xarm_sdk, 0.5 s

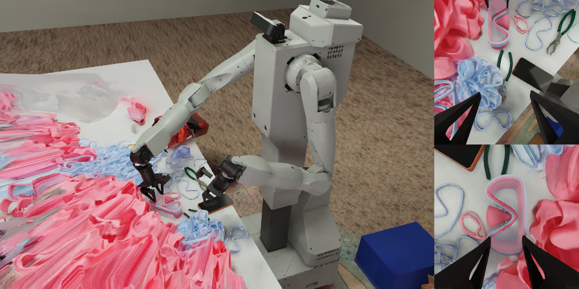R 650 66 64, -25 27 -93, 74 68 0, 57. L 456 239 146, 28 -32 -91, -73 -68 1, 89. Camera 875 1506 1325, -27 -78 -56, -94 33 0
right.set_servo_cartesian([650.1, 65.8, 63.5, -180.0, -21.5, 132.5])
right.set_gripper_position(536)
left.set_servo_cartesian([456.0, 239.1, 145.6, 179.3, -25.0, -47.0])
left.set_gripper_position(844)

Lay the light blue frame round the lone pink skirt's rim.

right.set_servo_cartesian([650.3, 64.9, 62.6, -179.9, -21.4, 132.4])
right.set_gripper_position(679)
left.set_servo_cartesian([456.0, 239.2, 145.5, 179.3, -25.1, -47.0])
left.set_gripper_position(850)
